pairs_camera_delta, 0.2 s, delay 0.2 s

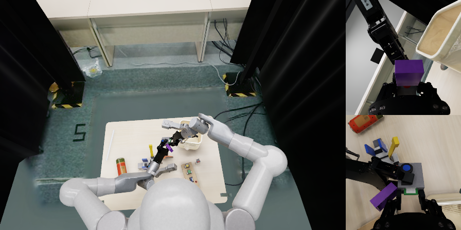R -7 153 1134, -54 39 75, 24 -79 57, 31. L -35 168 1150, 44 -79 41, 46 60 65, 30. Camera 1299, -2 -46 -89

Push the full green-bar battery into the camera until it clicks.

R: position x=+39 y=+7 z=-19 rotation rx=+3.2 ry=-1.3 rz=-7.0 grip=-1 | L: position x=+0 y=+0 z=-1 rotation rx=+0.0 ry=+0.1 rz=+0.0 grip=-30
